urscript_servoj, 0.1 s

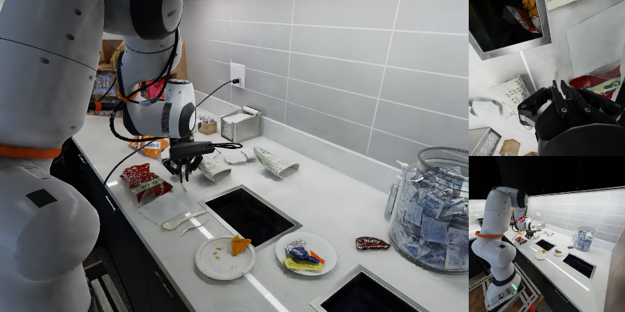R joints 24 27 20 -124 -11 157 -28, 411 429 47, 3 14 -99, -98 19 0, 18. Camera 57 -417 574, 50 75 -44, 83 -55 0
servoj([0.4142, 0.4764, 0.3539, -2.1724, -0.2003, 2.7441, -0.4964])
rq_move(203)

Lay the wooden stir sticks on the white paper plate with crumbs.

servoj([0.4354, 0.5169, 0.3332, -2.1548, -0.2200, 2.7667, -0.4774])
rq_move(202)
